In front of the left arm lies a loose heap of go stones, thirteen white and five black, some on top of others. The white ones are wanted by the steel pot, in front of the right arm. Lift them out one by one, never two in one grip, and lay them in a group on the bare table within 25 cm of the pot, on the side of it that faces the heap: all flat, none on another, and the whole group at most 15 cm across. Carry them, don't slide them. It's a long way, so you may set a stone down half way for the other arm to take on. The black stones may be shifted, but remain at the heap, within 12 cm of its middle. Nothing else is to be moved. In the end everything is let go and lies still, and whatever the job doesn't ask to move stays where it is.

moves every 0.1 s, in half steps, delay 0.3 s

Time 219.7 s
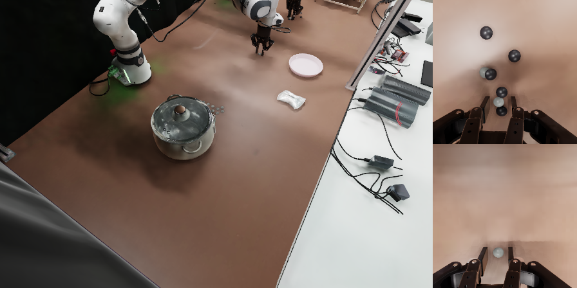C557 R563713548500600499584500445034e470590498 L625714643501600500550499413036e567558688

R498500499500500500466 L499498502500500500465
R498500499500500500466 L499498502500500500465
R498498499500500500470 L499498502500500500468
R498498499500500500479 L497498501502500501478
R498482499502500501486 L496482503502500501486
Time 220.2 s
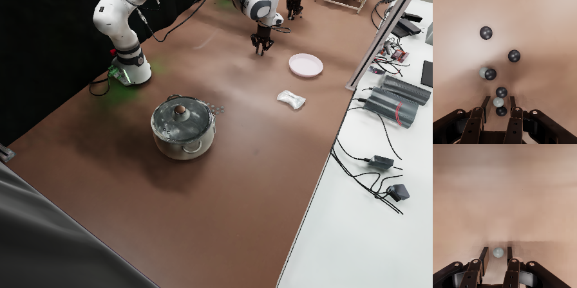C557 R563713548500600499584500445026e470590498 L625714643501600500550499413028e567558688

R498468499502500501486 L496468503502500501486
R491442487502500501486 L489442490502502501486
R481420475 L481418479502506501490
R454410441 L459406448502514501490
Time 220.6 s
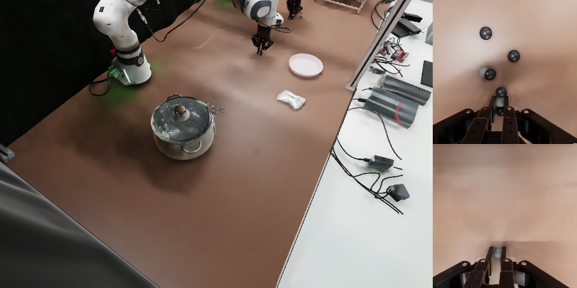C557 R564713548500600499584500445014e470590498 L625714643501600499550499413015e566558688

R425408409 L440402423502522501490
R395424374501498507490 L417420393503532499490
R376440351501496507490 L405438376504536500490
R366460343502496505490 L403462368505538498490
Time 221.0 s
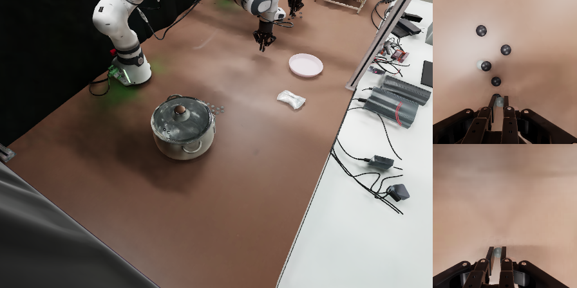C557 R564703542503600499583497444014e465582495 L622704636500600498545498411015e561555690

R362476343503496504490 L406480366505538498490
R360484347503496504490 L412492364506538496490
R362488352503496504490 L417502362508538497490
R366486357504496502490 L421508359508538497490
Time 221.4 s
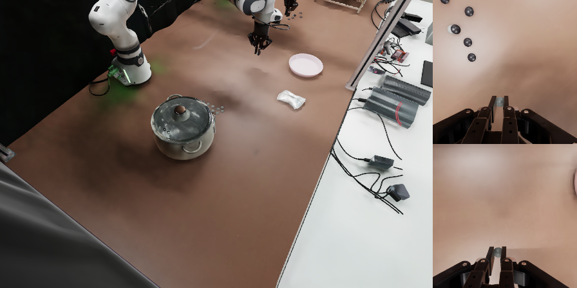C557 R554697522501600498583498444014e456571486 L608696618499600497528497404015e555553689

R372484358504494502490 L422510356508536497490
R374484359502494501490 L423512354506536496490
R378484359 L424510352506538496490
R377484362 L425510351506538496490
